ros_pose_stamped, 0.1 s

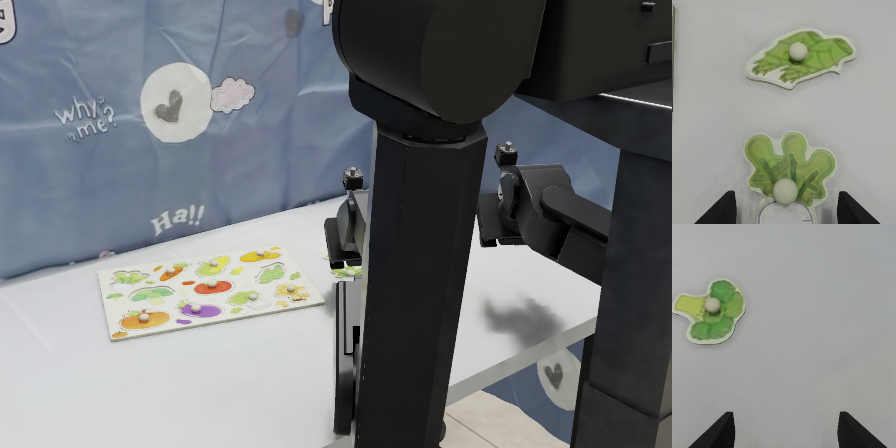R 260 -199 81, 61 -36 -71, -51 -86 1, 47. L 412 -46 36, 63 -30 -72, -43 -90 0, 47. Camera -411 609 510, 74 -56 -37, -60 -80 0
right_pose: {position: {x: 0.2600, y: -0.1993, z: 0.0815}, orientation: {x: 0.892, y: -0.241, z: 0.369, w: 0.103}}
right_gripper: {position: 0.0467}
left_pose: {position: {x: 0.4119, y: -0.0462, z: 0.0355}, orientation: {x: 0.904, y: -0.203, z: 0.367, w: 0.082}}
left_gripper: {position: 0.0473}

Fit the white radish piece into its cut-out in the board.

right_pose: {position: {x: 0.2601, y: -0.1992, z: 0.0815}, orientation: {x: 0.892, y: -0.242, z: 0.369, w: 0.102}}
right_gripper: {position: 0.0482}
left_pose: {position: {x: 0.4173, y: -0.0476, z: 0.0315}, orientation: {x: 0.904, y: -0.203, z: 0.367, w: 0.081}}
left_gripper: {position: 0.0483}
